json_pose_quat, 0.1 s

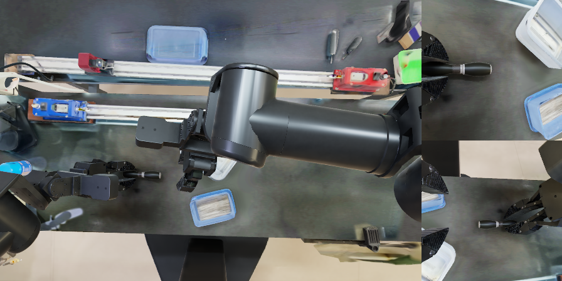R 219 50 149, -40 31 -86, 91 -1 -42, 48. L 200 208 28, 1 -47 -88, -100 1 -2, 21. Camera 289 -19 861, 1 1 -100, 3 -100 -1
{"right": {"position": [0.219, 0.050, 0.149], "rotation": [0.259, -0.709, -0.655, 0.041], "gripper": 0.048}, "left": {"position": [0.200, 0.208, 0.028], "rotation": [0.165, 0.681, -0.691, 0.177], "gripper": 0.021}}

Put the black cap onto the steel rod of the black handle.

{"right": {"position": [0.220, 0.050, 0.149], "rotation": [0.259, -0.709, -0.655, 0.040], "gripper": 0.049}, "left": {"position": [0.200, 0.209, 0.020], "rotation": [0.162, 0.685, -0.692, 0.162], "gripper": 0.000}}
